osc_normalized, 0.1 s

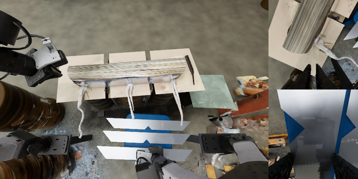R -70 -100 380, 5 1 -100, 100 -7 5, 59. L 254 287 704, 25 -21 -95, -86 -49 -12, 10. Camera 57 3 1065, 35 0 -94, -1 -100 0

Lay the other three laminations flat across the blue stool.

[0.003, -0.001, -0.020, 0.000, 0.000, 0.000, -0.18, 0.000, 0.000, 0.000, 0.000, 0.000, 0.000, 0.78]
